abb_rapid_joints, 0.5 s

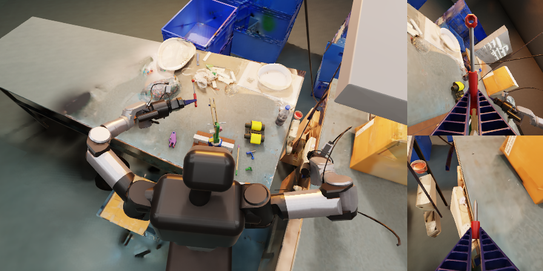R joints 99 -114 -60 -98 -8 24 29, 384 -650 88, 64 -45 -62, -53 -85 7, 14. L joints -89 76 -93 -89 39 -29 -24, 548 72 303, 53 -84 -11, -39 -36 84, 13. Camera -172 -22 1221, 49 3 -87, 8 -100 1
T_ROB_R: MoveAbsJ [98.7,-113.7,-59.8,-98.2,-8.4,23.8,29.3], vmax, fine, tool0;
T_ROB_R: g_MoveTo 13.5;
T_ROB_L: MoveAbsJ [-89.0,75.5,-93.2,-89.1,38.6,-29.1,-23.9], vmax, fine, tool0;
T_ROB_L: g_MoveTo 12.6;

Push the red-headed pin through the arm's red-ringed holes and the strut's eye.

T_ROB_R: MoveAbsJ [101.5,-111.9,-60.4,-108.9,16.5,33.1,40.4], vmax, fine, tool0;
T_ROB_R: g_MoveTo 0.0;
T_ROB_L: MoveAbsJ [-79.3,67.9,-91.1,-83.5,43.9,-34.6,-23.4], vmax, fine, tool0;
T_ROB_L: g_MoveTo 0.0;
